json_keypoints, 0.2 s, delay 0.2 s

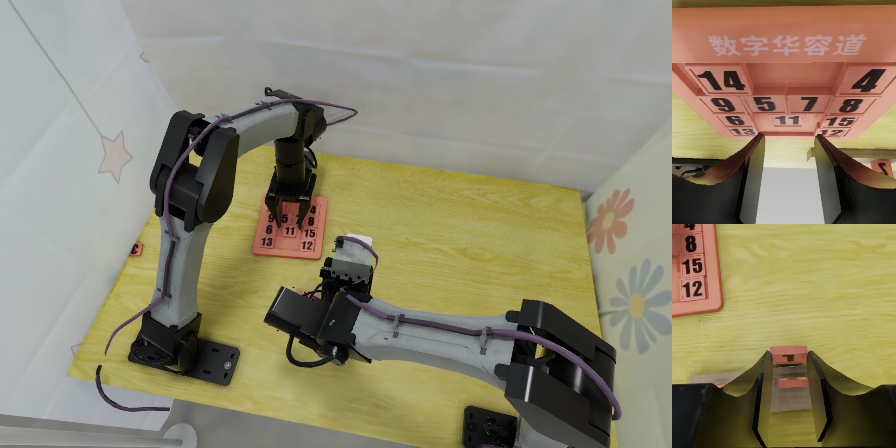R 184 33 84, 86 0 -51, 1 -100 3, 29. L 310 193 35, -27 -3 -96, 12 -99 -1, 41. Camera -86 -3 781, 48 11 -87, 23 -97 0
{"right": {"points": [81.0, 33.5, 144.8, 184.1, 57.2, 83.1, 184.7, 8.7, 84.6]}, "left": {"points": [341.9, 195.9, 150.8, 313.5, 162.7, 35.0, 306.3, 222.8, 35.4]}}

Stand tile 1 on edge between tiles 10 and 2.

{"right": {"points": [64.1, 52.7, 137.3, 177.0, 75.1, 98.3, 178.2, 36.7, 98.8]}, "left": {"points": [341.8, 196.0, 150.9, 313.3, 163.1, 35.1, 306.2, 222.5, 35.5]}}
